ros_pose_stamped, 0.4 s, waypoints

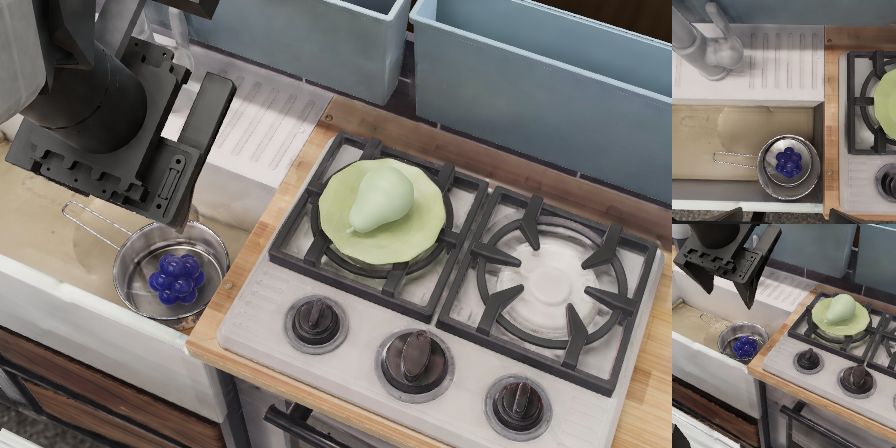R 271 118 86, 41 2 -91, 2 -100 -1, 74. Camera 13 -162 606, 49 23 -84, 42 -91 0
pose: {position: {x: 0.2708, y: 0.1185, z: 0.0859}, orientation: {x: -0.978, y: -0.007, z: -0.209, w: 0.006}}
gripper: {position: 0.0740}

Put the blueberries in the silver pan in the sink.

pose: {position: {x: 0.2636, y: 0.1152, z: 0.0921}, orientation: {x: -0.980, y: -0.005, z: -0.200, w: -0.005}}
